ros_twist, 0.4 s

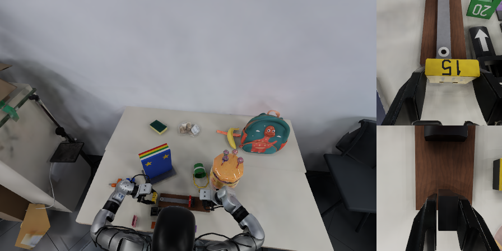R 254 -134 31, 1 42 -91, 100 -1 0, 14. L 252 138 44, -2 -77 -64, -100 2 1, 45. Camera -78 -38 1030, 64 3 -77, 8 -100 3

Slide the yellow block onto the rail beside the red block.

right_twist: {linear: {x: 0.000, y: 0.000, z: 0.000}, angular: {x: 0.00, y: 0.00, z: 0.00}}
right_gripper: {position: 0.000}
left_twist: {linear: {x: 0.004, y: -0.003, z: -0.014}, angular: {x: 0.01, y: 0.00, z: 0.00}}
left_gripper: {position: 0.000}
